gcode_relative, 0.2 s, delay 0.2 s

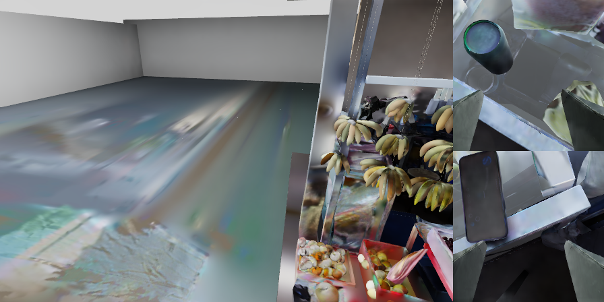R 354 234 467, 58 58 -57, 61 -78 -16, 87. L -40 569 524, -2 88 -48, 100 1 -2, 87. Camera -2254 2560 1298, 89 -19 -41, -21 -98 0

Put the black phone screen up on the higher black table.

T1 G91 G1 X3.6 Y23.8 Z-11.0 A1.1 B-0.3 C1.7 S87.0
T2 G91 G1 X-9.4 Y7.1 Z-3.2 A0.3 B0.3 C2.2 S87.0
